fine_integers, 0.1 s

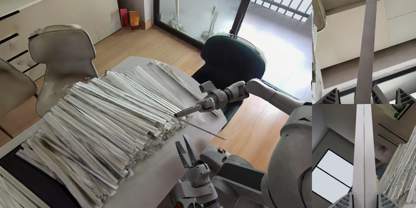R 354 58 239, 39 92 1, 50 -20 -84, 27. L 267 145 235, 88 -46 12, -24 -21 95, 65. Camera 114 473 1005, 38 -42 -82, -74 -67 0
35382,5821,23897,-16072,-1437,-7596,2679,26661,14476,23480,14323,5950,11274,6533

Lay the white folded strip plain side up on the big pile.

36988,5671,24121,-15265,412,-7591,0,27669,12876,23121,13898,6083,11007,6545
